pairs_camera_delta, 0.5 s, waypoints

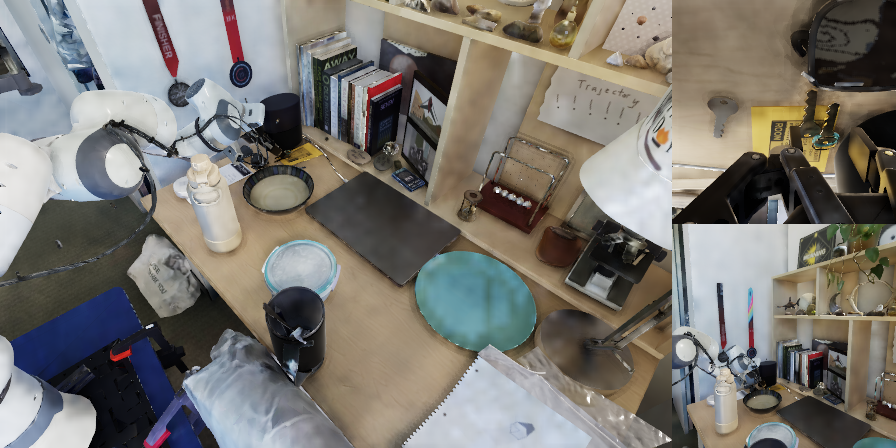R -188 -239 1211, 49 31 82, -58 -59 57, 40. Camera 744, 0 -69 -72

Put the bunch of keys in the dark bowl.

position x=+1 y=-1 z=-3 rotation rx=+0.2 ry=-4.7 rz=-4.0 grip=-1
